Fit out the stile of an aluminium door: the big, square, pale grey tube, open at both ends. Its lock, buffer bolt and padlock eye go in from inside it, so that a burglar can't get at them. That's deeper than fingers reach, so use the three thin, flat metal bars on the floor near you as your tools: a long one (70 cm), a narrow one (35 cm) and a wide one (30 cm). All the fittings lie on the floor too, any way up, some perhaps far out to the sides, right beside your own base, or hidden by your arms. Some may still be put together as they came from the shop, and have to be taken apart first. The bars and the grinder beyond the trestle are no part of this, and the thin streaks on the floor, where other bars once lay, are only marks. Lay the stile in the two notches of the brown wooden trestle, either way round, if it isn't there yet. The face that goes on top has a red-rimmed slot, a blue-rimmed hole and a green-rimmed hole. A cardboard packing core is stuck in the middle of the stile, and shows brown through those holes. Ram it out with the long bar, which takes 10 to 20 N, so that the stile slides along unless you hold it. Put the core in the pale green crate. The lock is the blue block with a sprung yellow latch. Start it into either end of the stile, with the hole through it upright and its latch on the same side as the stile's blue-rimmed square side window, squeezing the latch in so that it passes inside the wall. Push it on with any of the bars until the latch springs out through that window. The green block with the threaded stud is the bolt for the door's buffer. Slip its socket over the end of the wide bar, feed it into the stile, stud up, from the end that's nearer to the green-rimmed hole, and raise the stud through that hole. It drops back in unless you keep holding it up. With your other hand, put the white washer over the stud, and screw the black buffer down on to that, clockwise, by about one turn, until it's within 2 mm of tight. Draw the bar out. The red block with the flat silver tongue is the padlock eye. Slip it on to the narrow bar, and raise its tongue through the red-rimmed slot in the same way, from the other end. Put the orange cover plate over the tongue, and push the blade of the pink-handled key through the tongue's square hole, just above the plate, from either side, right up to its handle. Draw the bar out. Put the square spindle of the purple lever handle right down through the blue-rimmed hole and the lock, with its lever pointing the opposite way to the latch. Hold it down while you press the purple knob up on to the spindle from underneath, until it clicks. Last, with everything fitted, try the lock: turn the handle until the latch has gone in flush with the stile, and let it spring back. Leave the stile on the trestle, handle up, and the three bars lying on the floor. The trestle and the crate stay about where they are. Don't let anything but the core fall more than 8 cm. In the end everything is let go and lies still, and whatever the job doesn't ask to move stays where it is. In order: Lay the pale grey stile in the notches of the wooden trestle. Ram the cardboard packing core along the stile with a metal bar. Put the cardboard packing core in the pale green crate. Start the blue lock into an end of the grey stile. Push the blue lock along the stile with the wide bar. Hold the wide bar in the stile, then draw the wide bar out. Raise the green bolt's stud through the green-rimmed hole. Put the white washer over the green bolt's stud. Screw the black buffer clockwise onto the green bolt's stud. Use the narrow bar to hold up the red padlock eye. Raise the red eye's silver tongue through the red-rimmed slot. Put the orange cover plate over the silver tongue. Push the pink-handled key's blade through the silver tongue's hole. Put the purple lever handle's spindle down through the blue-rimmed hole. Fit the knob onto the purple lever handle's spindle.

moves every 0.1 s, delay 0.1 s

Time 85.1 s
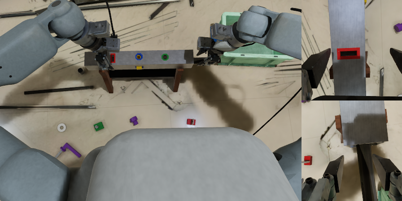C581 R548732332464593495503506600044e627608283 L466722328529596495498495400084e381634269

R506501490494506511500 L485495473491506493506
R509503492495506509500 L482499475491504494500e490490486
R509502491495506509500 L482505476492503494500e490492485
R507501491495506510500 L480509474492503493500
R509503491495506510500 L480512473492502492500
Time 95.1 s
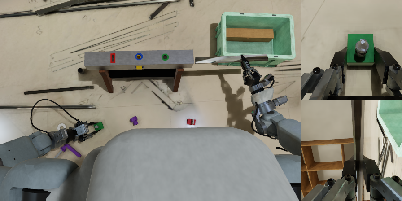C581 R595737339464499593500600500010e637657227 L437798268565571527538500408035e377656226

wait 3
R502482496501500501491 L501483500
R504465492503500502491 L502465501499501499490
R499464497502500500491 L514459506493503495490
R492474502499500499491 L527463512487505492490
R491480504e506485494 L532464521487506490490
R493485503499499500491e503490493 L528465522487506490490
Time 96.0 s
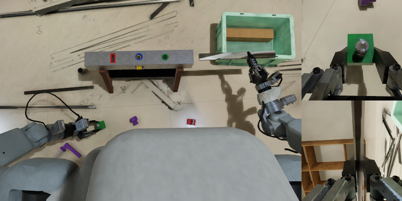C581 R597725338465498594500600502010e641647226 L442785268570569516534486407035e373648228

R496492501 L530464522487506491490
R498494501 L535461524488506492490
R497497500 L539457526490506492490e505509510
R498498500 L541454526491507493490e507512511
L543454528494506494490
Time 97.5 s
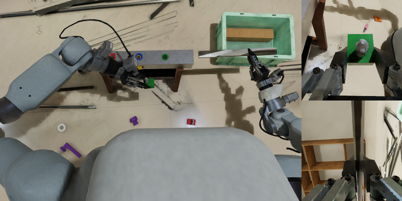C581 R595719339464499593500600501010e642645222 L503726307578558478503462408035e387661257

L551478534515503504490
L548485532515502503490
L546490532515502503490
Re498502494 L538497528513501503490
Re498502493 L533499525511501502490
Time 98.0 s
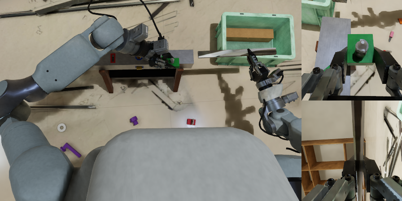C581 R595720339464499593500600501010e642645222 L526719325573568492501487401035e400665273

L524503520508500502490e517496519
L520502517506500501490e513494516
L512502511505500501490
L508501507503500500490
L503500503
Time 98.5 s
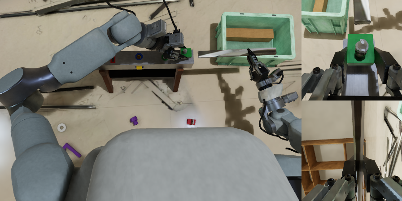C581 R595720339464499593500600501010e641646221 L536720334571571500501499400035e408665281

L501499502e500496504
hold
hold
hold
hold
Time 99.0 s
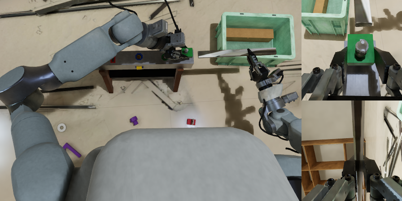C581 R595720339464499593500600501010e641646221 L537720334571571501501500400035e409665282

hold
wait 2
L504501497
L509502495500498500490
L513502492
L515501489500499500490
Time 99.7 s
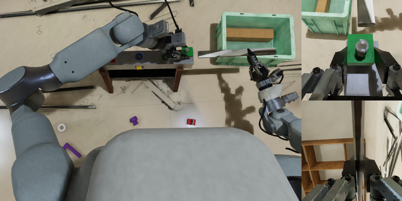C581 R595720339464499593500600501010e641646221 L538720335570571503503501400035e409665282

L513500494e504496506
L512500495e504493509
L509499499
L509500499
L509500499
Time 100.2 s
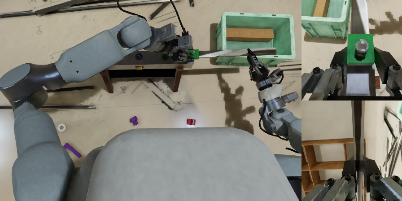C581 R595720339464499593500600501010e641646221 L544721333570571503504501400035e412664285

L509499500e504493508
L507499500e502489509
L503500500
hold
hold
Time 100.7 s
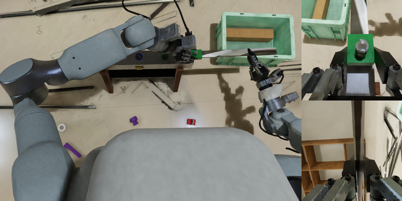C581 R595720339464499593500600501010e641646221 L546721333570571503504501400035e413662288

hold
L506499500
L510499500
L510500500
L505500500e502491508
L505500500e501488509
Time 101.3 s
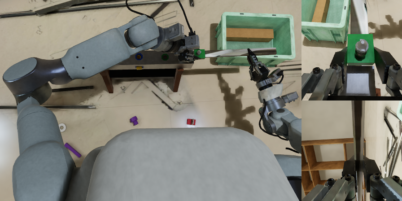C581 R595720339464499593500600501010e641646221 L550720333571571503504501400035e416662289

L505501501
L507500500
L508500500
L505500500e502490508
Le500489507
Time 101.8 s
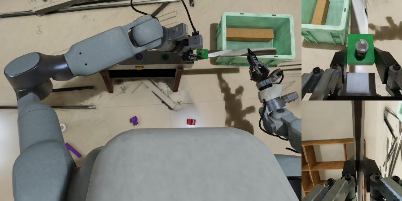C581 R595720339464499593500600501010e641646221 L552721333570571503504501400035e417660291

R498499500
R498499500
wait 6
L500499499500500499526
L500499499500500499526
L500500499500500500523
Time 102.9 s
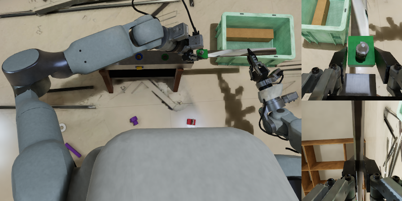C581 R594719339464499593500600501010e641646221 L553720333571570504504501400045e417657293

R505501500 L498503500499500501508
R505501500 L498503500
R504501500 L498503501
R504500501 L498503501
R503500501 L498503500
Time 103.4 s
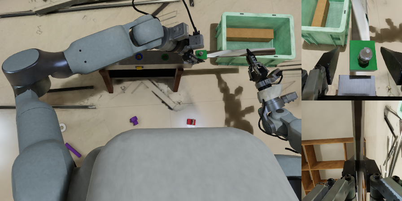C581 R594720339464499593500600501010e641646221 L553720333571570503504501400060e417657293

R505512502500502500491 L490494500
R508524504500503500491 L481485500
R506518503 L484489502
R505515502 L488491501e489483503
R503516502 L488492498e489480504
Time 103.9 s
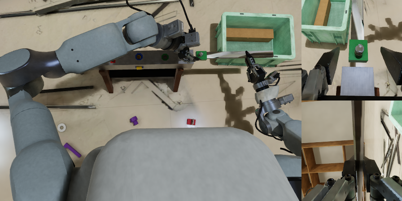C581 R596726340466499594499600501010e639652220 L549715333571570503504500400060e413654292

R503519501 L486493503
R503511501 L492498500
R503508502 L495500499
R502508502 L495501500e497484505
R502509501 L495501501e497481507
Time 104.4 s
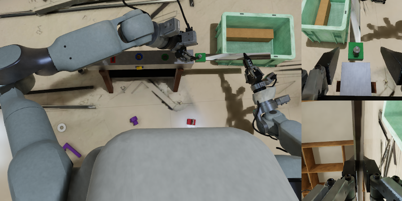C581 R596733340466499594499600501010e636658220 L546712332572570503504500400060e409649293

R502508501e495508496 L494502502
R501507501e495508496 L495502500
R503507501 L495502500
R503508501 L495502501e498486504
R503505501 L496502501e499483506
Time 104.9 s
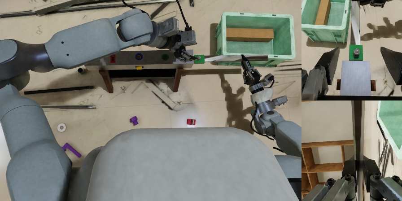C581 R596737340466499594499600501010e633662220 L545711333571570503503501400060e409645295

R502501501 L495503502
L496503500
L497503500
L497503501
L497503501
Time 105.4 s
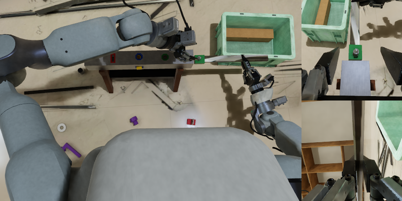C581 R596738340466499594500600501010e633663220 L545711332571570503503501400060e408640296

L497502501
L497502501
L497502501
L497502501
L498502501
L499502501
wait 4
R493502500 L478503489500498507536
R485504499 L457505478500497514536
R478503499 L450504472499497515526
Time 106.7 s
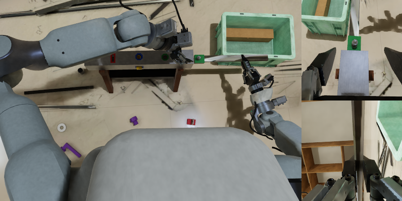C581 R595739340466499594500600501010e632664220 L538713331565576504506500400079e406638295

R477500499 L451505471499498514509e479462494
R481499500 L450509473499498513500e482448498
R483501499 L447512477499498513500
R489501499 L447516477498498512500
R492501499 L447517477498498511500e488465491
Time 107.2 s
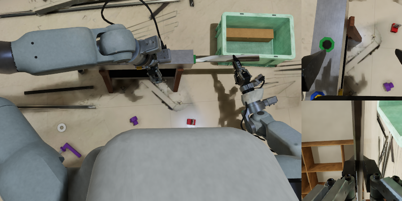C581 R587739340466499594500600501010e631666220 L515717318547588504512499401096e397621291

R495501499 L446520477497498510500
R495501499 L444521478497497510500
R497501499 L444524477496497509500e483487482
R497501499 L445524478497498507500
R498501499 L445526479497497506500
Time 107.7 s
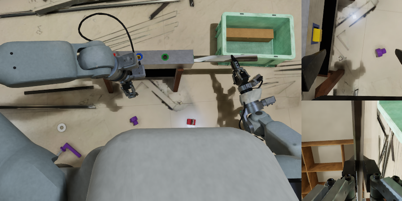C581 R585739340466499594500600501010e630666219 L487728306530595501517496402096e389610284

R498501499 L446527478496497505500
R498501499 L447528479496497504500e485493480
R498501499 L447529481497497504500e487492481
R498501499 L444529483498497503500
R498501499 L445530481498496501500
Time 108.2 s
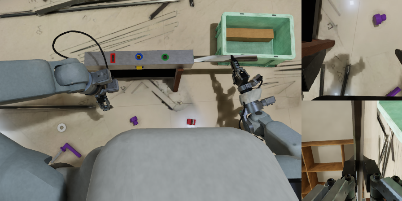C581 R585739340466499594500600501010e630666219 L457743294521598497521492403096e380608271

L445530482498496501500
L445530482499497500500
L445530483500497499500
L444531481500496498500
L444531481501496497500
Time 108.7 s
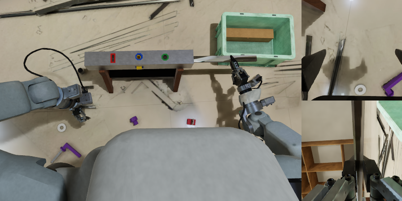C581 R585739340466499594500600501010e630666219 L431758285523597497525491404096e372611255

L442531479501496496500
L442530479502497495500e492513472
L440530479503497494500e495514480
L443528479504496493500
L443526481505496494500
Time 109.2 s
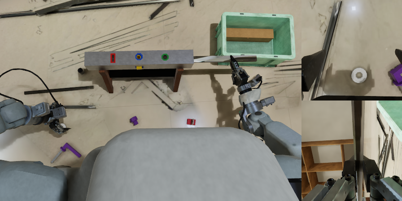C581 R585739340466499594500600501010e630666219 L408771275534594503528493404096e368616243

L450523480505497495500
L455520481505498495500
L465516483503499495500
L470513486502499497500e504524501
L480509491502499498500e501517494
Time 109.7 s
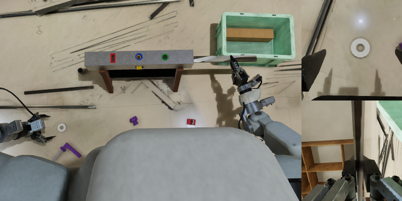C581 R585739340466499594500600501010e630666219 L387781267545588515533499406096e371626250

L487506494
L494503497
hold
hold
hold
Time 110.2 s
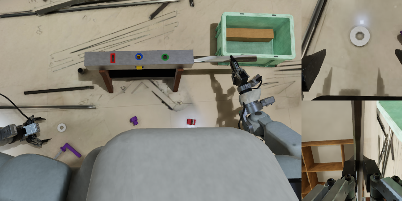C581 R585739340466499594500600501010e630666219 L382783265546587517534500406096e371631249

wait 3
R488500500 L507513501500500499471
R475500500 L513527502500501499471
R473499500 L514526499500502499478
R471499500 L507519498500501500493e504518496
R468499501 L505517498e502515491
